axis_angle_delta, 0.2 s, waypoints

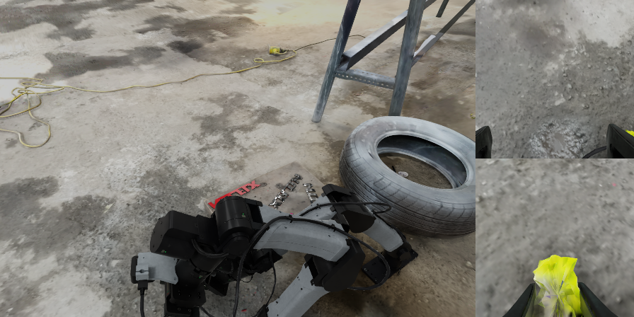R 239 327 43, 50 53 -68, 74 -67 2, 29. L 91 458 310, 20 53 -83, 94 -35 0, 79. Camera -250 505 916, 66 -41 -63, -53 -85 0

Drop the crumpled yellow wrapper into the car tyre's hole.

right position: -0.2 -6.4 6.1; rotation: 0.51 0.29 -0.81 3.1; gripper: 2.3
left position: 0.0 0.0 0.0; rotation: 0.83 0.00 -0.56 0.1; gripper: 8.0
